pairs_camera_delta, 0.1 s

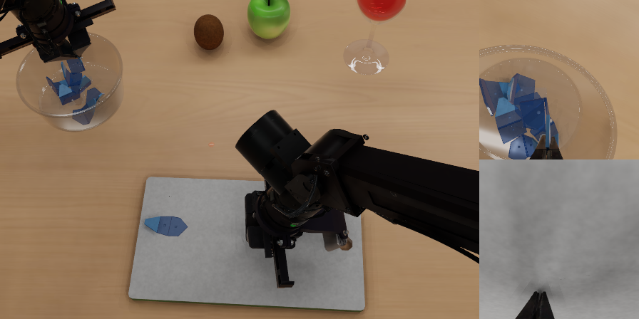R 17 105 738, -33 44 84, 9 90 -43, 0. L -247 -162 817, 5 22 97, 92 -39 4, 1. Camera 722, -4 -48 -88

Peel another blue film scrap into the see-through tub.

R: position x=+4 y=+8 z=+12 rotation rx=+0.0 ry=+1.4 rz=-0.8 | L: position x=-2 y=-5 z=+6 rotation rx=+1.1 ry=+0.4 rz=+0.5 grip=-1
